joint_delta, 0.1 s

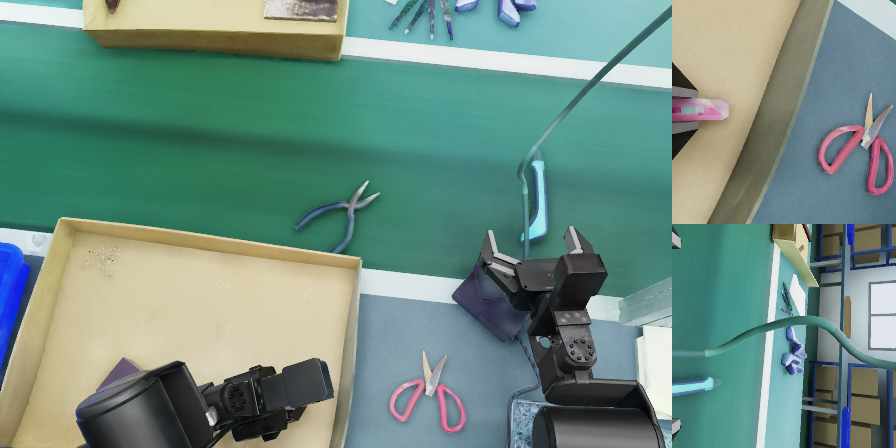R joints 17 -9 2 -105 -7 9 5, 458 -226 100, 95 15 -29, 16 -99 1, 107. L joints 8 43 -48 -138 -6 71 -24, 192 77 24, 15 -39 -91, -93 -36 0, 18. Camera 155 11 860, 34 4 -94, 11 -99 0

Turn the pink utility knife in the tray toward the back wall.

L489504501452502547487482
